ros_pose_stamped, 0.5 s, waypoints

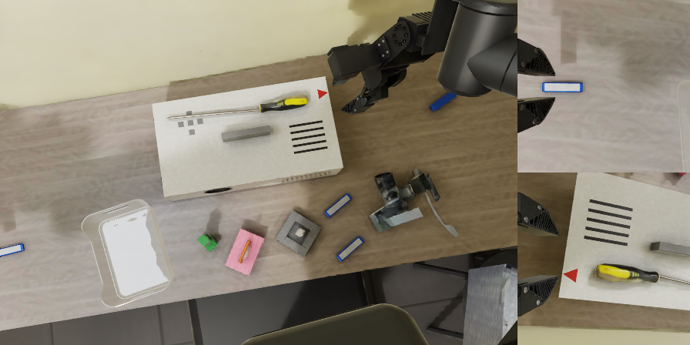R 478 -179 137, -3 32 -95, 99 14 2, 50. L 281 579 89, 2 -18 -98, -100 -9 0, 27. Camera 202 34 990, 16 -3 -99, -16 -99 0
right_pose: {position: {x: 0.4776, y: -0.1787, z: 0.1367}, orientation: {x: -0.645, y: -0.747, z: -0.114, w: 0.117}}
right_gripper: {position: 0.0496}
left_pose: {position: {x: 0.2805, y: 0.5790, z: 0.0889}, orientation: {x: 0.734, y: -0.673, z: 0.067, w: 0.059}}
left_gripper: {position: 0.0273}

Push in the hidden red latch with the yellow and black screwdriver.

right_pose: {position: {x: 0.4814, y: -0.0906, z: 0.1539}, orientation: {x: -0.675, y: -0.705, z: -0.149, w: 0.158}}
right_gripper: {position: 0.0501}
left_pose: {position: {x: 0.2805, y: 0.5789, z: 0.0888}, orientation: {x: 0.734, y: -0.673, z: 0.067, w: 0.059}}
left_gripper: {position: 0.0275}
